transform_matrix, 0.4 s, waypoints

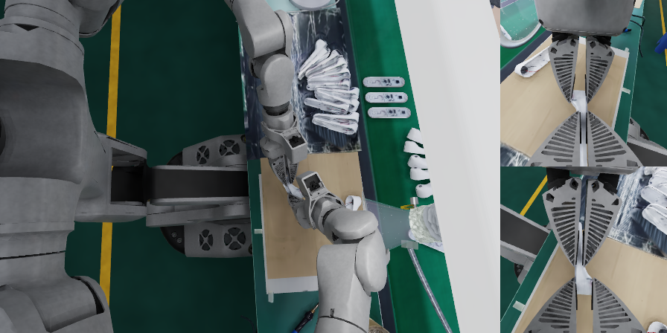R 268 -66 63, -12 33 -94, 93 37 1, 27. L 243 -24 74, 15 -56 -81, -93 -36 8, 9. Base. Camera 129 -138 845, 1 20 -98, 100 -7 0
right matrix: -0.348 0.929 -0.124 0.268 0.870 0.370 0.327 -0.066 0.349 0.006 -0.937 0.063; gripper: 0.027
left matrix: 0.336 -0.930 0.149 0.243 -0.746 -0.360 -0.561 -0.024 0.575 0.078 -0.815 0.074; gripper: 0.009
base: 0.000 0.000 0.000

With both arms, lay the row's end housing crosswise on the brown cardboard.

right matrix: 0.061 0.997 0.039 0.258 0.935 -0.071 0.348 -0.146 0.350 0.016 -0.937 0.060; gripper: 0.025
left matrix: -0.019 -0.994 -0.107 0.253 -0.818 0.077 -0.570 -0.097 0.575 0.077 -0.815 0.066; gripper: 0.007
